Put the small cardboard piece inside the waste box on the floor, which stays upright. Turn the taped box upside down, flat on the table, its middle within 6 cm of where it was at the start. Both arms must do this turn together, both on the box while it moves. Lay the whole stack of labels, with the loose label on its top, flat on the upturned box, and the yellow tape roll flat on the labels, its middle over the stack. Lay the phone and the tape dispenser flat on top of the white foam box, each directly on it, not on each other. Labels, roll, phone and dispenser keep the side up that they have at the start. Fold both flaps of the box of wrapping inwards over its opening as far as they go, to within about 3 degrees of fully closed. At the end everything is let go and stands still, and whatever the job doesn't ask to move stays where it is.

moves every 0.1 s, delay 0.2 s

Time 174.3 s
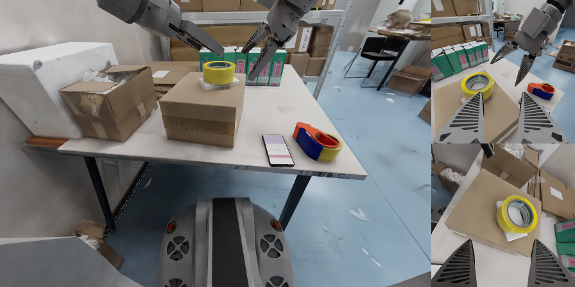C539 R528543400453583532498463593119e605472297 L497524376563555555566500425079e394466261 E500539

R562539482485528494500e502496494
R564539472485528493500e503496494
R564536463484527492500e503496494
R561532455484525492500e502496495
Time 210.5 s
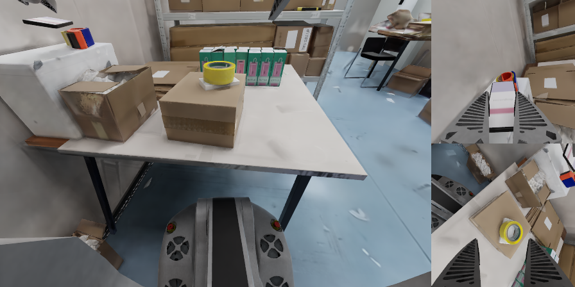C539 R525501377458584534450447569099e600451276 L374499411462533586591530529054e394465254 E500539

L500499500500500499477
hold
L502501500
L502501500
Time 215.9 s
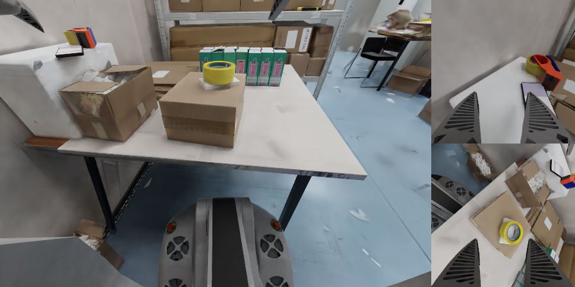C539 R525501377458584534450447569099e600451276 L351514406453555569582500557100e393468263 E500539

L501499501
hold
hold
hold
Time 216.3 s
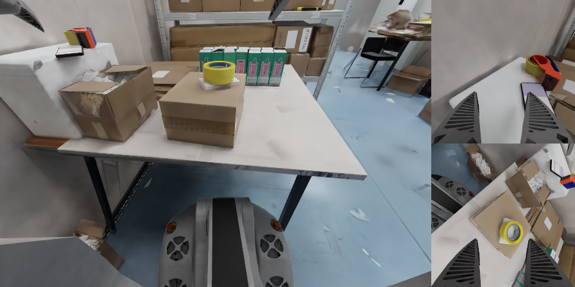C539 R525501377458584534450447569099e600451276 L352514406453554569583500556100e394467263 E500539

hold
hold
L502501503
L505502506499501500500
L512506512
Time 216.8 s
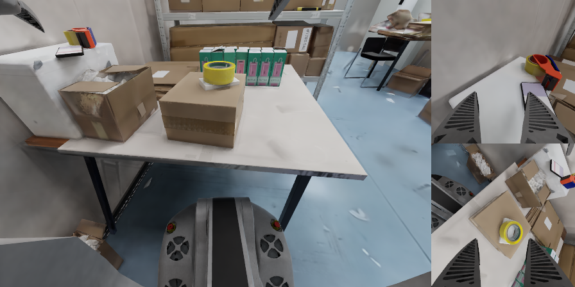C539 R525501377458584534450447569099e600451276 L352514406453554569583500556100e394467263 E500539

L517509517498501499500
L521512523498502499500
L521512524
L519512520498501500500
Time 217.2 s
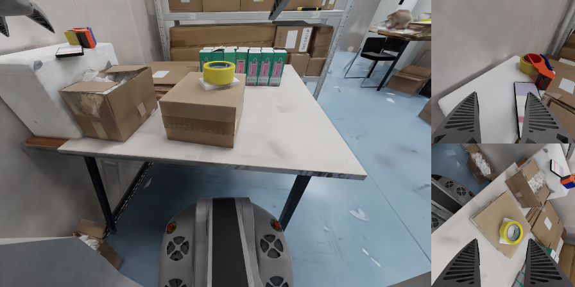C539 R525501377458584534450447569099e600451276 L357516412455556570583499555100e397465268 E500539

L511508511e514493514
L508506509498501500500e513494512
L510502511
L511505511
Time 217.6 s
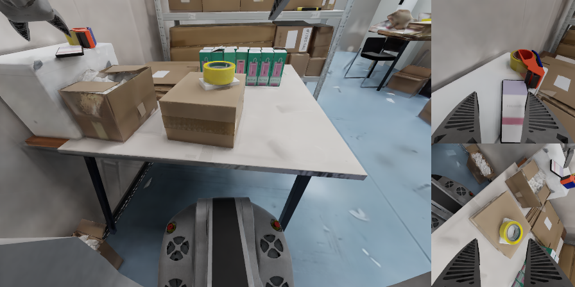C539 R525501377458584534450447569099e600451276 L363519418456558569584499554100e402463275 E500539

L509506509
L506504507499501500500
L505504506
L505504504
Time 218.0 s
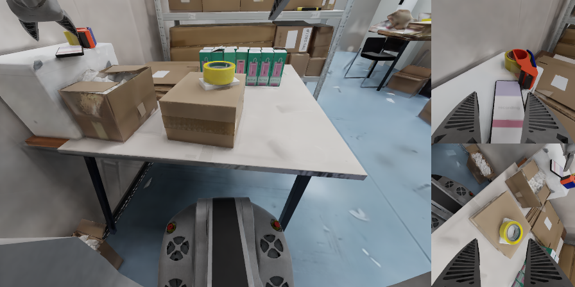C539 R525501377458584534450447569099e600451276 L366520422457558569585500553100e406462279 E500539

L505504503
L504503504
L503502504e508497505
L503502504499500499500e508496505
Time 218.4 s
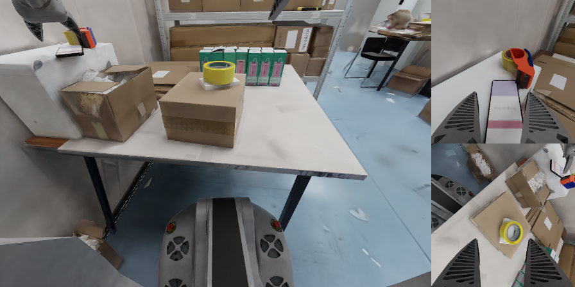C539 R525501377458584534450447569099e600451276 L368521424457558569585500553100e407462281 E500539

L503498503
L502501501
L501503500
L501502499
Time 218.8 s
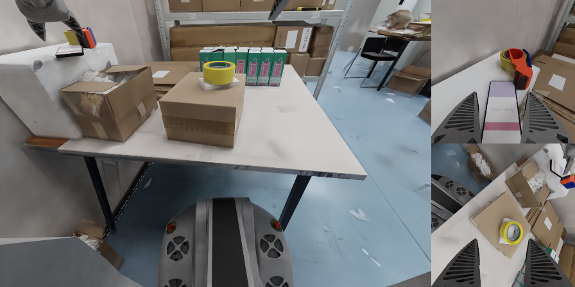C539 R525501377458584534450447569099e600451276 L369521425458559569585499553100e409461283 E500539

L501502499
hold
L500510502e498503502
L497526506e496509507
L496531507e495511508
L496520503e497507505
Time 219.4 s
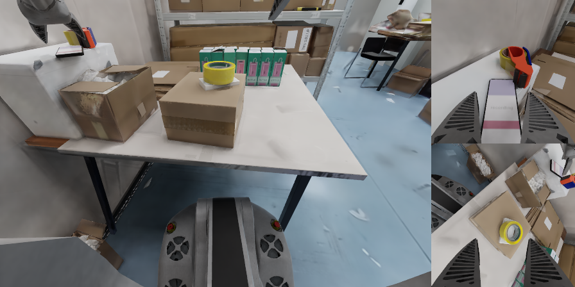C539 R525501377458584534450447569099e600451276 L369524426458559569585499553100e409462283 E500539

L498506501
L498500501
L498500501
L498500501
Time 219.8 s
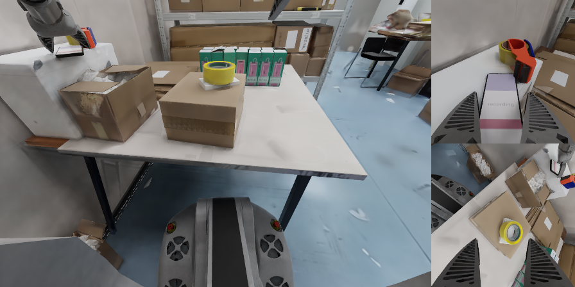C539 R525501377458584534450447569099e600451276 L369530427458560569585499553100e408464285 E500539

hold
hold
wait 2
L500500500500500500460
L500500500500500500460
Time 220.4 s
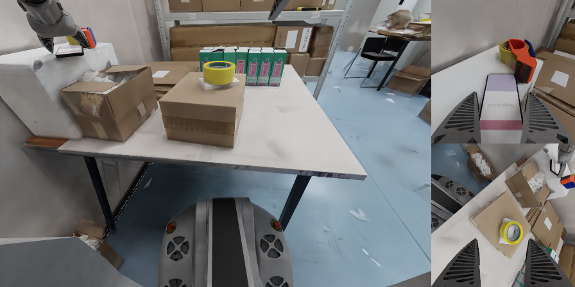C539 R525501377458584534450447569099e600451276 L368530427458559569585499553100e408464285 E500539

L500500500500500500460
L500500500500500500460
L500500500500500500460
L500500500500500500460
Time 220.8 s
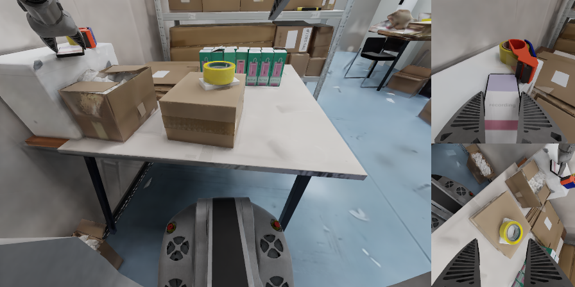C539 R525501377458584534450447569099e600451276 L368530427458559569585500553075e408464285 E500539

L498499498
L496499496
L491497493
L487495491
L479490491
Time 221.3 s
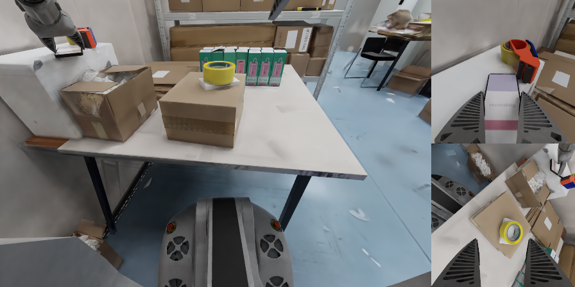C539 R525501377458584534450447569099e600451276 L367530426458559568585500553075e407464284 E500539

L473486492
L470488493
L473493495
L478496496
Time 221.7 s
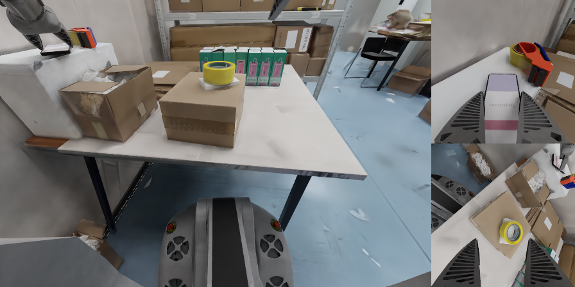C539 R525501377458584534450447569099e600451276 L359527423458559569585500552075e405464282 E500539

L487497497e493505498
L490500498e493506498
L488504497
L488504497
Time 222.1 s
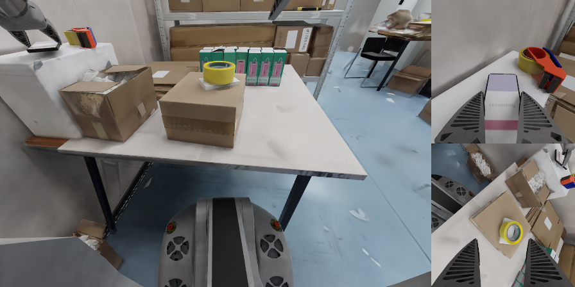C539 R525501377458584534450447569099e600451276 L352525422458559569585500552075e404465281 E500539

L491501498
L492501498
L493501499
L493501499
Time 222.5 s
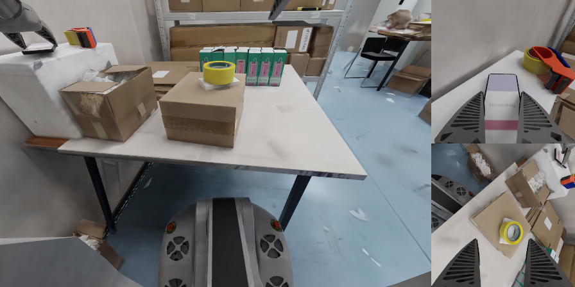C539 R525501377458584534450447569099e600451276 L348526421458559569585499553075e403467281 E500539

L494502499
L494501498
L495501498
L496500499
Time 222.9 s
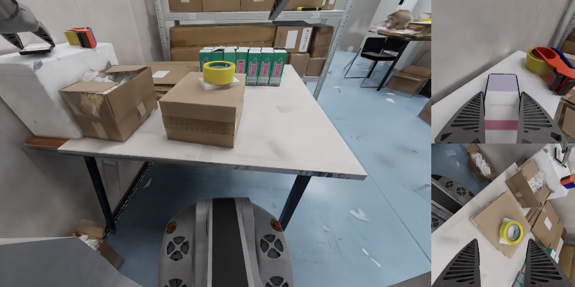C539 R525501377458584534450447569099e600451276 L346526421458559569585499553075e402467281 E500539

hold
hold
hold
hold
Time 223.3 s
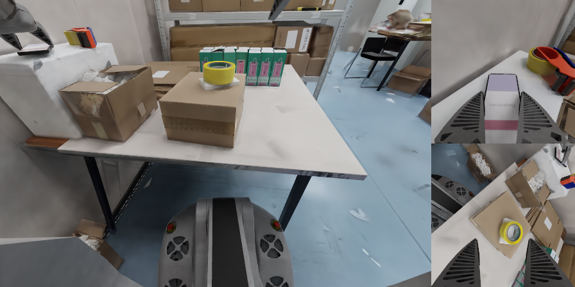C539 R525501377458584534450447569099e600451276 L345527421458559569585499553075e402467281 E500539

L500504500e498502499
L500511500e495504498
L501514500e495505498
L500509500e497503499
L500503500
L500503499
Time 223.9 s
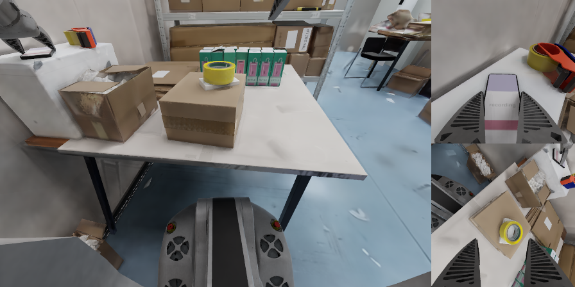C539 R525501377458584534450447569099e600451276 L345530421458559569585500552075e401468281 E500539

L500503499
L500503499
L500502499
L500502499
L500503499
L500502499
L500502499500500500527
L500502499500500500527
L500502499500500500526
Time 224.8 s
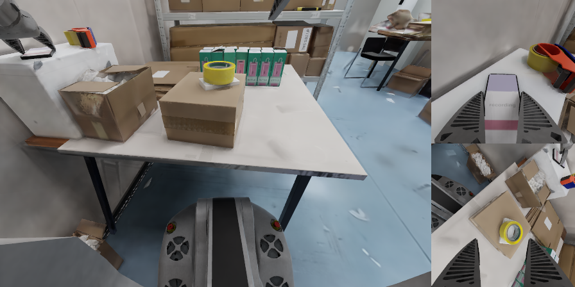C539 R525501377458584534450447569099e600451276 L345530421458559569585499553075e401469281 E500539

L499501499500499500506
hold
hold
hold
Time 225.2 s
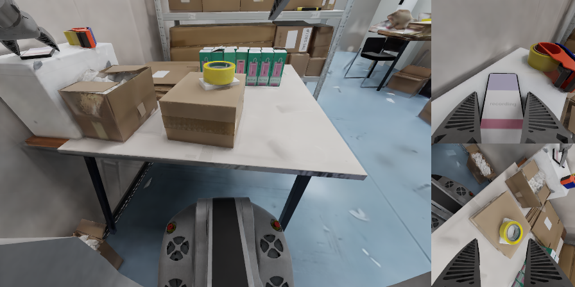C539 R525501377458584534450447569099e600451276 L344530420457559569585500553099e401469281 E500539

L503490499
L503481497
L504462493
L506448490
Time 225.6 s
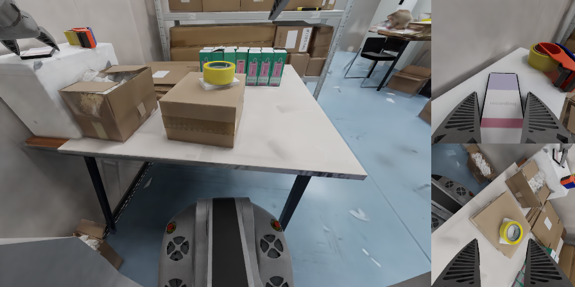C539 R525501377458584534450447569099e600451276 L345529420457559568585499553100e401468280 E500539

L504462494
L501483499
L501496500
L501498500
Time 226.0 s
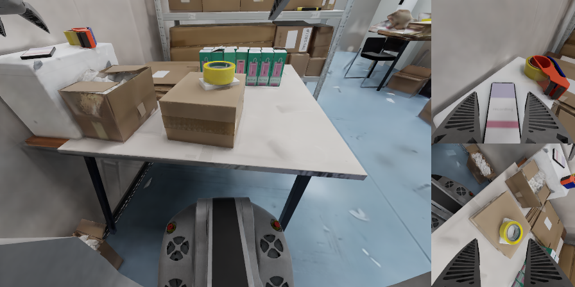C539 R525501377458584534450447569099e600451276 L346516417457559569585499553100e404463278 E500539

hold
L501498500
hold
hold
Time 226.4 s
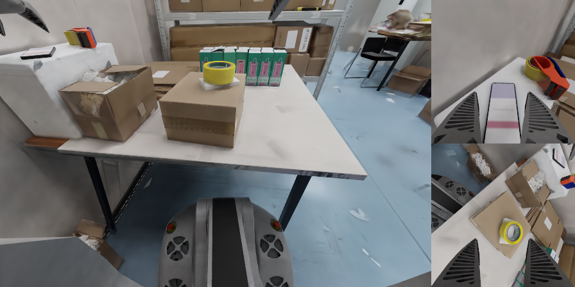C539 R525501377458584534450447569099e600451276 L346516417457559569585499553100e404463278 E500539

hold
hold
hold
hold
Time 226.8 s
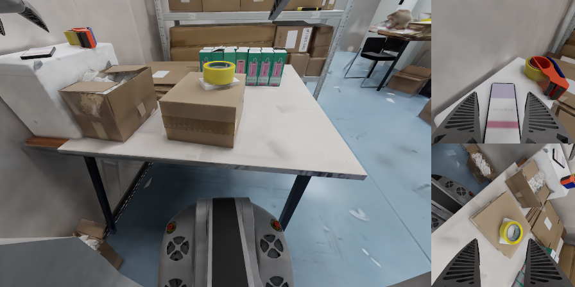C539 R525501377458584534450447569099e600451276 L347515417457559569585499553100e404463278 E500539

hold
hold
hold
hold
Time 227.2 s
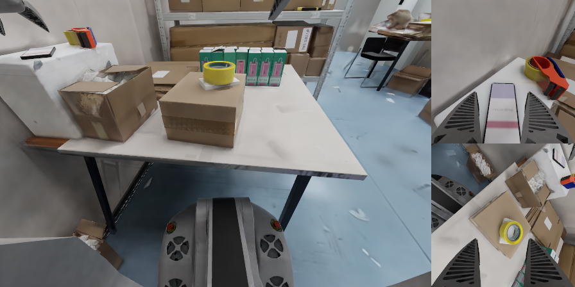C539 R525501377458584534450447569099e600451276 L347515417457559569585499553100e404463278 E500539

done
